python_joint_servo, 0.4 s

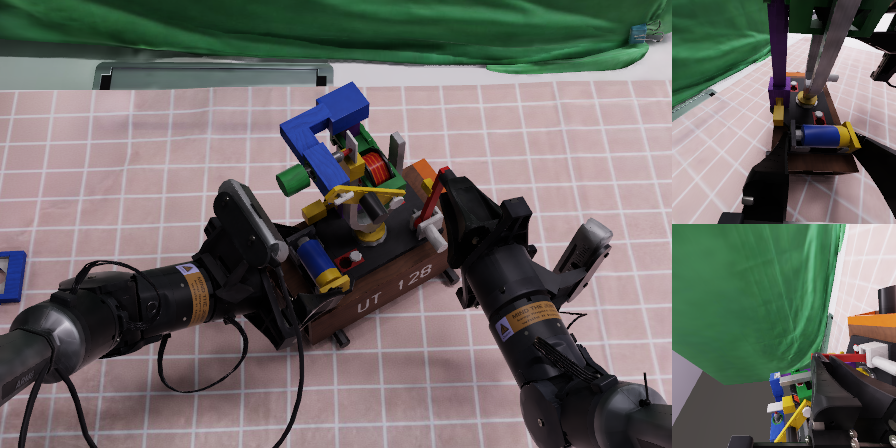R joints 29 106 -40 11 -59 96, 428 -89 166, 93 37 -7, -14 16 -98, 15. L joints -18 106 -51 70 -36 -45, 388 52 92, 47 -72 -51, -84 -54 0, 71. Camera -1 14 861, 49 1 -87, 3 -100 0
right.servo_j([0.505, 1.842, -0.704, 0.192, -1.021, 1.672])
right.gripper.move(0.015)
left.servo_j([-0.309, 1.845, -0.893, 1.226, -0.624, -0.785])
left.gripper.move(0.071)

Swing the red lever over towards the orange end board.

right.servo_j([0.521, 1.822, -0.723, 0.309, -0.954, 1.783])
right.gripper.move(0.010)
left.gripper.move(0.064)
